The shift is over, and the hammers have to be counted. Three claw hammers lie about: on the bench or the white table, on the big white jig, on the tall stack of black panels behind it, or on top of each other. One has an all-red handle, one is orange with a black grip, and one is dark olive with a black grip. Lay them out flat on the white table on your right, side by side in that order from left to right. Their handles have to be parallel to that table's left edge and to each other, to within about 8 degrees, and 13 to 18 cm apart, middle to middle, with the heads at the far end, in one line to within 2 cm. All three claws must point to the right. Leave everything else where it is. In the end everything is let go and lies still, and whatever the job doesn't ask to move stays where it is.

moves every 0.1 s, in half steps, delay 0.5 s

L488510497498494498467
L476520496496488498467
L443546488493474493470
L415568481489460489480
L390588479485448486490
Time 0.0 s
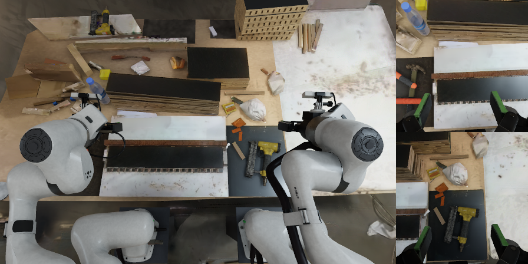C570 R590688326499587550600500501090e576647175 L422689324501587549600500499090e439647175

L375598479483442486500
L369602481483440486500
L369604483483438486500
L369606483481438486500
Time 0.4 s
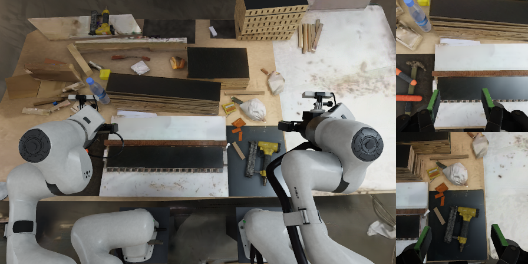C570 R590688326499587550600500501090e576647175 L419693323500589546600497505062e441646175

L369606483481438486500
L367606482481438486500
L365606482479438486500
L363604484479438486500
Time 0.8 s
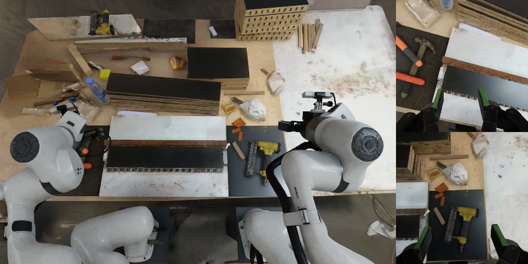C570 R590688326499587550600500501090e576647175 L399708318496593537593490536057e448640184

L361602486477438486500
L359604486477440486500
L357606487477440486500
L356608489479438486500
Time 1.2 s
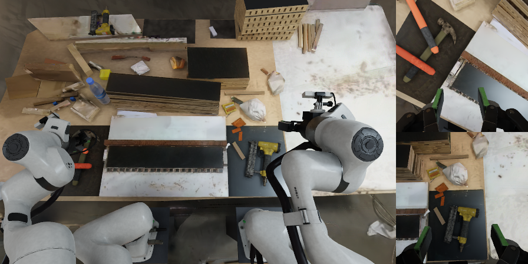C570 R590688326499587550600500501090e576647175 L384722314494596529579486560057e448631197

L358608490479438486500
L358610492481438486500
L358610492481438486500
L366602492483444486500
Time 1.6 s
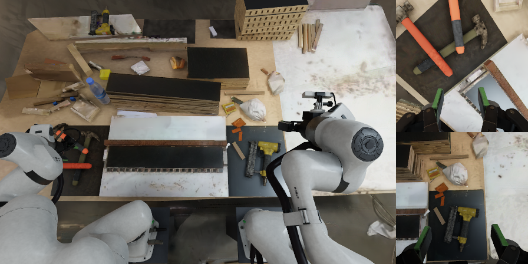C570 R590688326499587550600500501090e576647175 L364738308496599516554488584057e438622220

L376594493483450488500
L404574498487464491500
L429554503491476493500
L457528508496486496500
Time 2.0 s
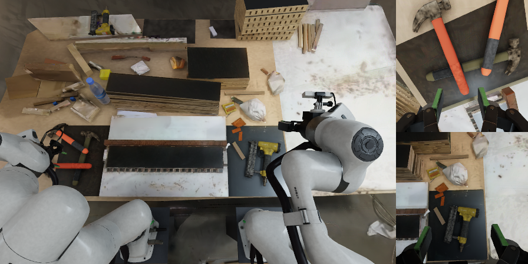C570 R590688326499587550600500501090e576647175 L346753304501600506525493597057e423621242

L477510510500492498500
L489498509502494498500
L495494510502494498500
L497492508502494498500
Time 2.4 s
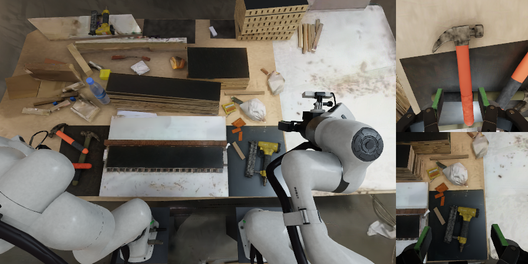C570 R590688326499587550600500501090e576647175 L332765302505600500507499600057e412626257

L497494508502494496500
L499496506
L500498504
hold
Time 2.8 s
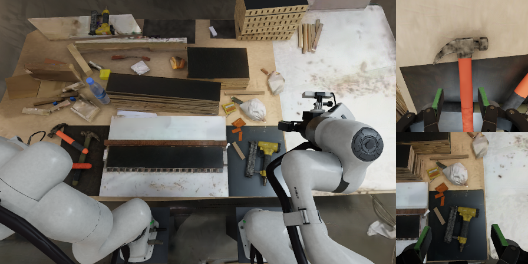C570 R590688326499587550600500501090e576647175 L328768302505600499504501600057e408629262

hold
hold
hold
hold
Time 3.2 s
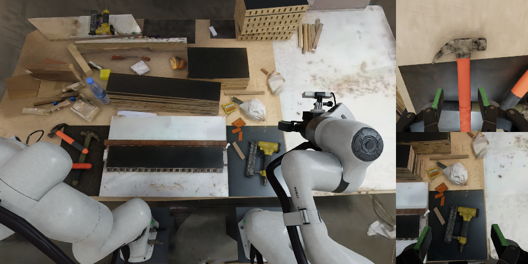C570 R590688326499587550600500501090e576647175 L328767303506600500502500600057e408629262

hold
hold
hold
L496516504500500496500
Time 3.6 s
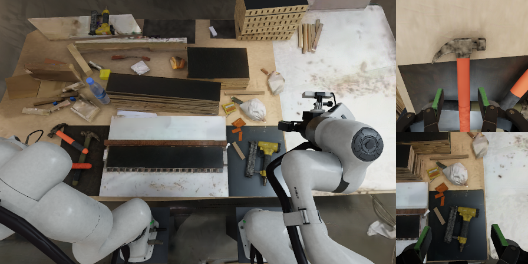C570 R590688326499587550600500501090e576647175 L328767303506600500502500600057e408629262

L491534509499500492500
L493560507499500492500
L495578506499504494500
L498580502500506496500
L496572502500506500500
L490552501502506504500
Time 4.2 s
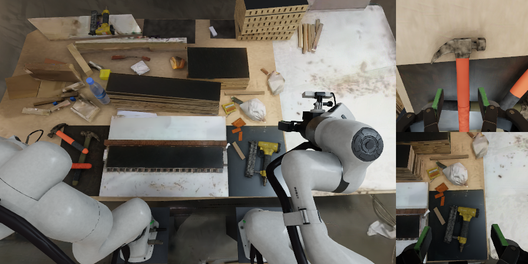C570 R590688326499587550600500501090e576647175 L328768304508600500500500600057e406630264

L488534501502506504500
L488516501504506504500
L488506501503506506500
L488502499503506506493
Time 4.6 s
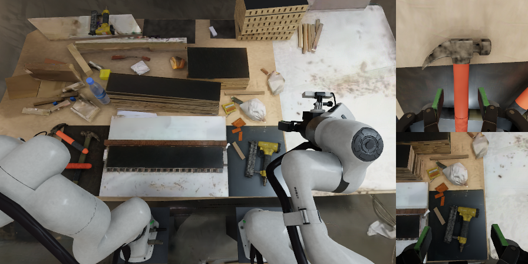C570 R590688326499587550600500501090e576647175 L330778304513599499499501600057e402634268

L490502499503506506493
L492502499504506504488
L492504499504506504494
L494504497502506504488
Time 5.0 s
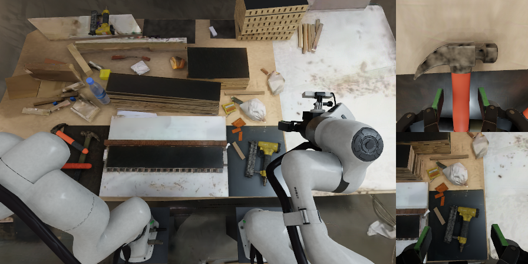C570 R590688326499587550600500501090e576647175 L330783304513599499499501600057e399637272

L498504496500504502493
L502502496500502502460
L504502496500502500462
L504500498500500500463
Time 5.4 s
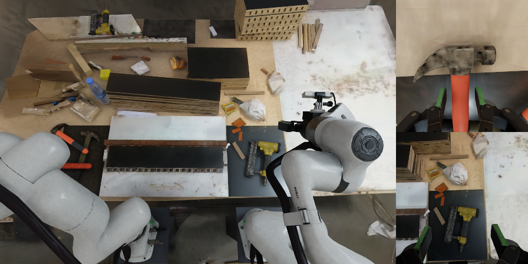C570 R590688326499587550600500501090e576647175 L329783305512599500499501600046e399637272

L504500498500500500472
L504500498500500500472
L504500498500500500472
hold
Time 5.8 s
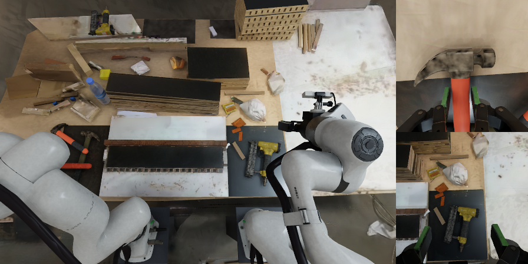C570 R590688326499587550600500501090e576647175 L328784304511599500502500600027e399637272

hold
hold
hold
hold
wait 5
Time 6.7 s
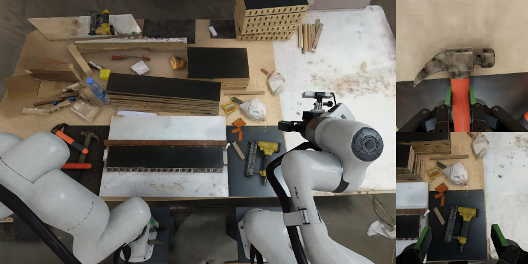C570 R590688326499587550600500501090e576647175 L328784304511599500502500600027e399637272

hold
R496504502500498504467 L502482500
R492506503497498508467 L502464500
R477516506494494519470 L525426507505506494490
R465524510491492531480 L547386513511510489490
R452534515488486543490 L586364525520518484490
R446540519487484551500 L613354532526522481490
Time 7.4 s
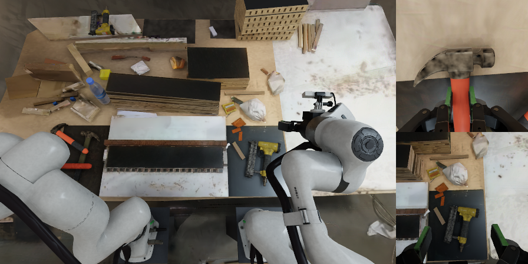C570 R590688326499587549600500501088e576646176 L328784304510599500502500600027e400637271

R442542520484482555500 L641364534530524477490
R441540522484480557500 L657378540533524475490
R443538526484480557500 L663394541533526473490
R445536527484480557500 L665404543533526473490
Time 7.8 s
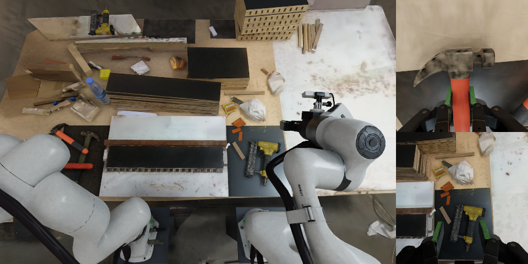C570 R587690327491587548600509502057e579645177 L333779305514599502504498600027e402634268

R445534529484482557500 L662410545535526473490
R447534529484482557500 L660414546535526475490
R447534529484482557500 L660416546535524475490
R447534527484480557500 L660416546535524475490
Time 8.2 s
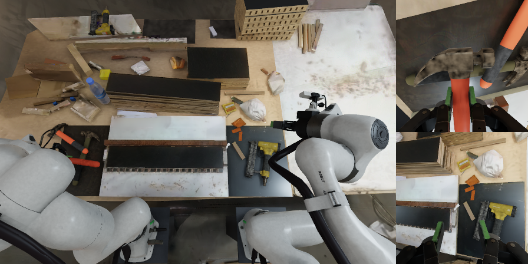C570 R577699329460583539591540508057e591640185 L356764310529595513516482597027e414624255

R449532527484480555500 L662418549535524473490
R449532529486482555500 L662418549535524473490
R449532529486482555500 L662420551535526473490
R449532531486482555500 L662422551535526473490
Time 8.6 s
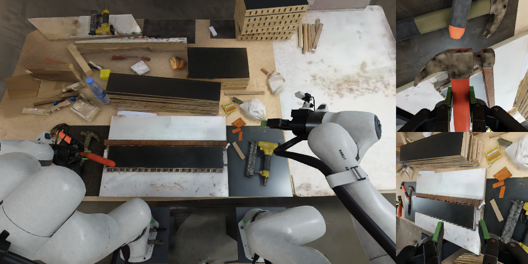C570 R568706332434569529574566510057e603635196 L382757315544587521525465590027e423621245

R451530531487482553500 L662422553535526471490
R451530531487482553500 L662424553535524471490
R451526531489484549500 L661424555535524471490
R449524531491486547500 L663424555535526471490
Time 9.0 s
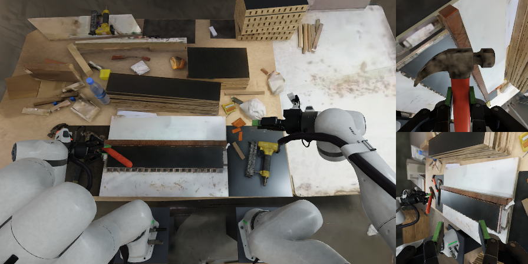C570 R559712334414548517550586509057e612632213 L408751320559576527531449580027e429619239

R451514525494488542500 L665424555535526469490
R454504521494490540500 L665424557535526469490
R464490516497494530500 L665426557535526469490
R474482515500498524500e543540531 L667428559533528467490
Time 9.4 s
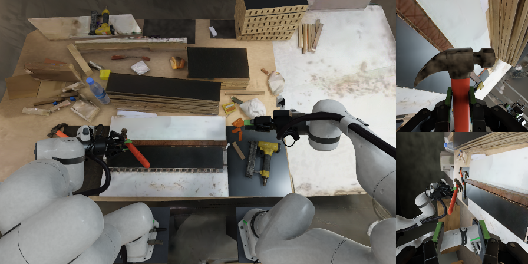C570 R551717336403525508525597504057e618631232 L430746324570565529532435569027e432619235

R488480515502500516500 L669432561533528467490
R499484514503502512500 L668436565534530465490
R503486512503502508500 L670436572532530465490
R503488512503502508500 L671436576532530465490
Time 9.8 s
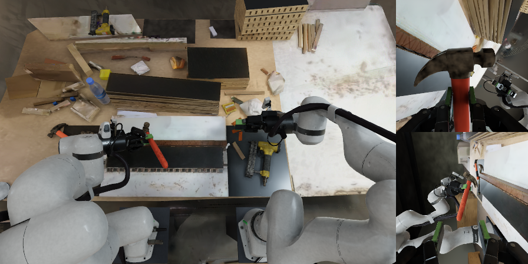C570 R542722338400509500509600500057e623635249 L455741329581551528531421553027e433619236

R501488510503502508500 L673436578532530465490
R501488510503502508500 L677436576532530463490
R501488508503500506500 L679434577532530463490
R501490506 L679434575530530463490
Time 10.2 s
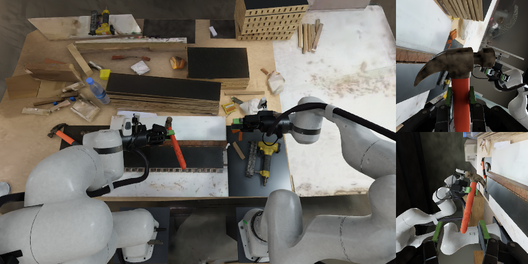C570 R540722338400503499503600499057e627639252 L480736332590536524526411536027e435619242

R502494502 L665436573528528465490
L652436570526524466490
L618442562519518472490
L589444553513512475490
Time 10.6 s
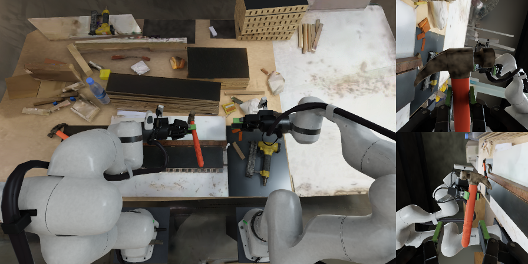C570 R540721339400501500501600499057e628639252 L508730338597520514517403517027e438622257

L556448544506508481490
L533450535504506482490
L521450530504504484490
L517450528503504486490
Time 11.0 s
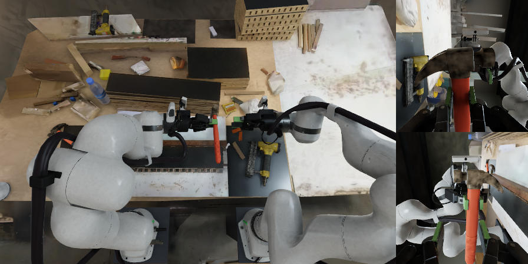C570 R540720340400500500500600500057e629640253 L527727342599510505510401505027e442626268

L515450526501504486490
L515448526501504486490
L514456524501504488490
L508472519499502492490
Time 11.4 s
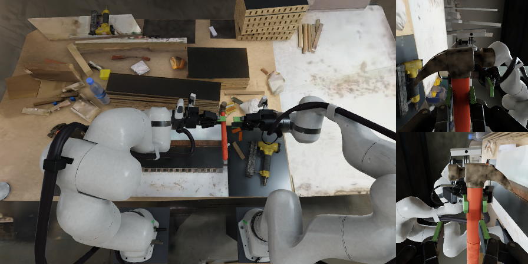C570 R540720340400499500499600500057e629640253 L534727345600506502506400501027e445628273

L503488510
L500498504
hold
hold
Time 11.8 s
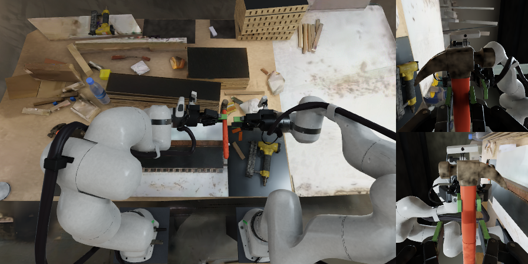C570 R540720340400499500499600500057e629640253 L536722347600502501502400499027e445629274

hold
hold
hold
hold
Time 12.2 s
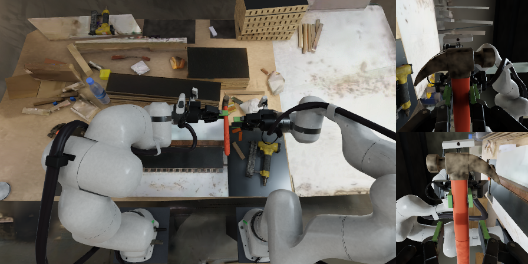C570 R540720340400499500499600500057e629640253 L536720349600500500500400500027e445629275

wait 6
R484498498
R470500497
R456500498
R450500501
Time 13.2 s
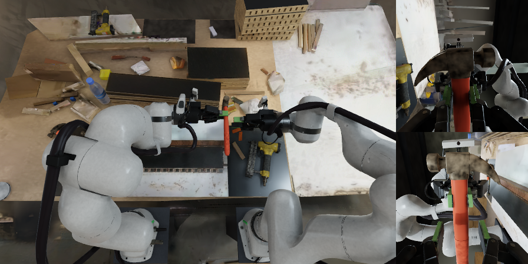C570 R540720339400500500500600500057e628640253 L536721349600500500500400500027e445629275

R455502505
R465506509500506498500
R477506510500508498500
R487506511500508498500
R491506511500508498493
R491508511500508498493
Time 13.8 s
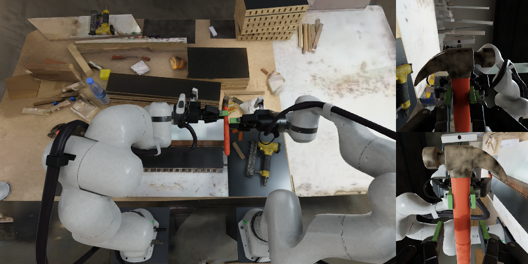C570 R536720338400499497499600500057e628640254 L536720349600500500500400500027e445629275

R491506511500508498488
R491506511500508498494
R491506511500508498488
R491506511500508498493
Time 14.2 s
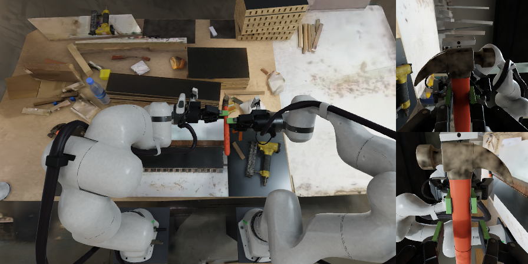C570 R533719338400500496500600500056e627639255 L536720349600500500500400500027e445629275

R491506507500506500460
R496504504500504500462
R498502502500502500464
R500500502500500500472
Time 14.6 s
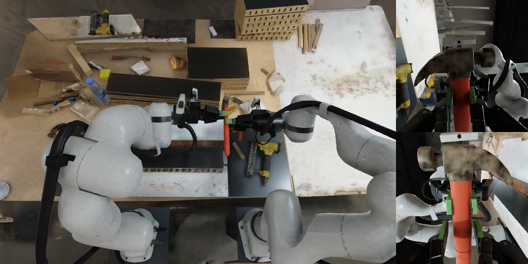C570 R533720338400500497500600500043e627639255 L536720348600500500500400500027e445629275

R500500502500500500472
R500500502500500500472
L500500500500500500530
L500500500500500500530
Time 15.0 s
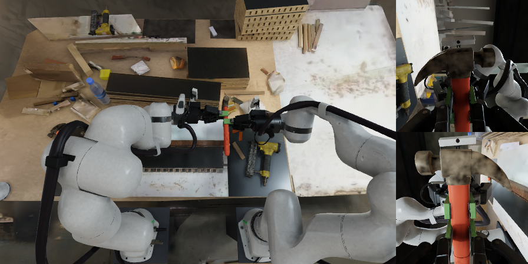C570 R531720339400500500500600500027e627639255 L536721348600500500500400500027e445629275

R508500501 L482500500500500500530
R516496500 L464502500500500500522
R540492500500498500490 L414510499496498504512
R562490498 L368520497493498507500
R593494497499498490490 L330532493486496517500
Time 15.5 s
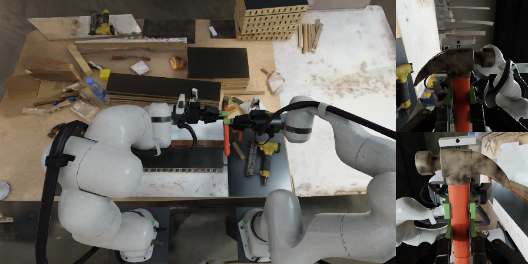C570 R531721339400501500501600500027e627639255 L536720348600500500500400500031e445629274

R611492495498496482490 L310540489479494524500
R619492492497494474490 L311546485475492530500
R618492488495492467490e442452458 L317548479473494531500
R612498485494492463490e435452465 L321554478473494531500
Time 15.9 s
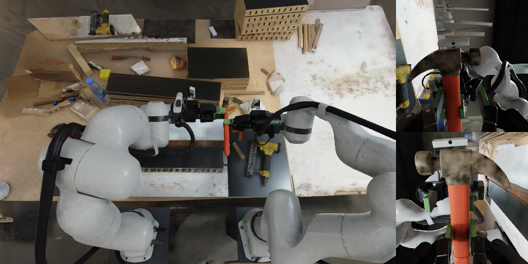C570 R533722339400503501503600500027e627639254 L531718350600500502500400501058e443628273

R608500483492492461490 L323560482472492533500
R606506483492492461490 L323566484472492535500
R607508481492492461490 L321570486470492535500
R607512481490492461490 L320572490470492537500
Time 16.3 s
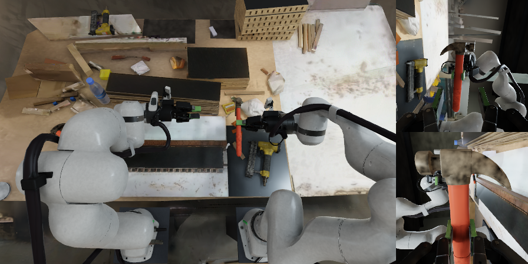C570 R551726340401516504517599502027e623635248 L501722351599512507511401512058e436625267

R607512481490494461490 L320572494470492537500
R606514483490494459490 L317574498472492537500
R606516483490496459490e449480505 L317576500470494537500
R606520485490496459490e455484507 L315580501470494537500
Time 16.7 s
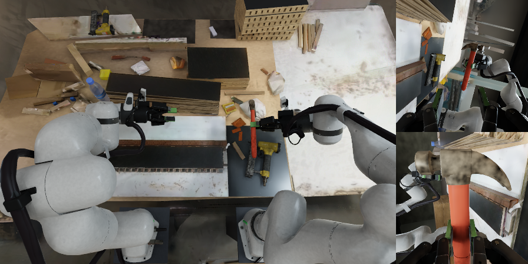C570 R567731339407537505537593503027e615629245 L474726350596527509523406526058e431623262

R608524489492498459490 L313586503468494537500
R607526491494500459490 L311590503468494537500
R609528493494500459490 L309594503466496535500
R609532493494500457490 L307594502466496535500
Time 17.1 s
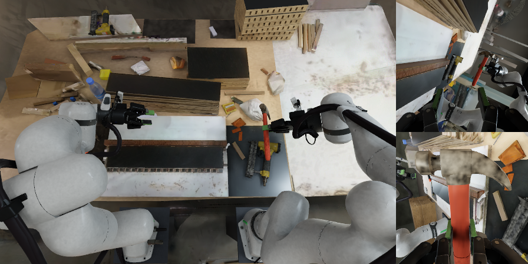C570 R582736337418556503557582502027e607625245 L448731349590543511535415540058e427624261

R609536493494498457490 L305596502466496535500
R609538491496498457490 L305596500466496535500
R607542491496500457490 L303596498464498535500
R603546492496500457490 L301596496464498535500
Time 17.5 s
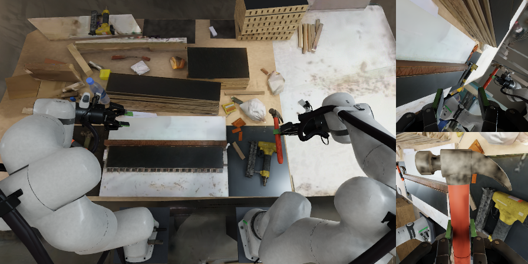C570 R597743335431573502573569501027e601623247 L422737349581558511544428554058e422625264

R602552490494502457490e530508499 L301596496464498535500
R595556492496504459490 L302596494463498532500
R591560495498504462490 L302598494463496532500
R585568499500504464490 L300598492463498530500
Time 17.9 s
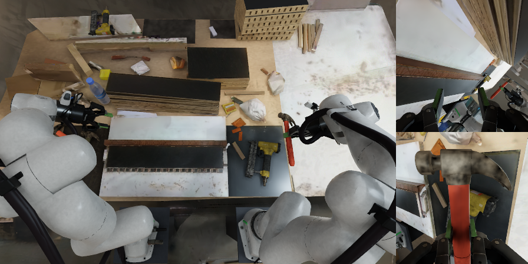C570 R613750334449586502586551502027e597623249 L396744350571571507550443566058e417630272

R580574500500504464490 L302596488461498530500
R570578505499506466490 L302596486461498528500
R560578506501506470490 L302596486461498528500
R545570509500506476490 L315594485463500526500
